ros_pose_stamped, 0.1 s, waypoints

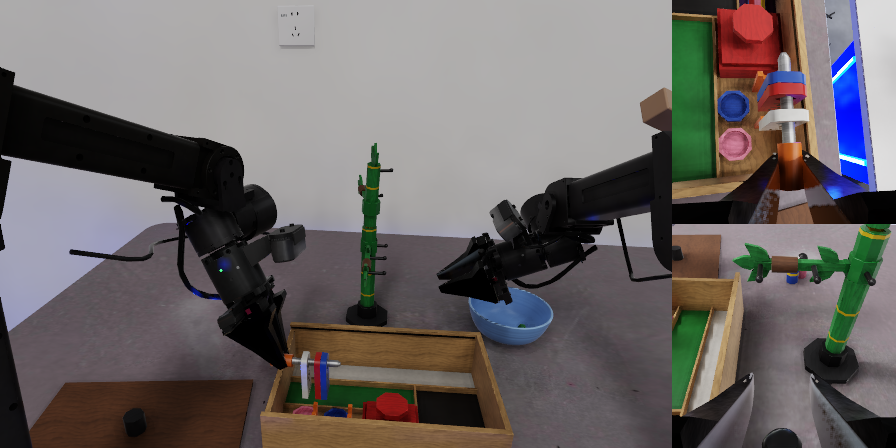R 446 -90 129, 1 90 -43, 100 1 4, 35. L 235 117 127, -21 -49 -84, -97 -2 25, 13. Camera -195 -17 478, 92 14 -38, 15 -99 0
right_pose: {position: {x: 0.4463, y: -0.0901, z: 0.1290}, orientation: {x: -0.589, y: -0.609, z: -0.388, w: 0.363}}
right_gripper: {position: 0.0348}
left_pose: {position: {x: 0.2353, y: 0.1167, z: 0.1272}, orientation: {x: 0.710, y: -0.647, z: 0.094, w: 0.262}}
left_gripper: {position: 0.0133}

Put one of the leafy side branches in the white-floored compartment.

right_pose: {position: {x: 0.4748, y: -0.0848, z: 0.1166}, orientation: {x: -0.587, y: -0.586, z: -0.398, w: 0.390}}
right_gripper: {position: 0.0349}
left_pose: {position: {x: 0.2336, y: 0.1017, z: 0.1196}, orientation: {x: 0.717, y: -0.643, z: 0.099, w: 0.252}}
left_gripper: {position: 0.0000}
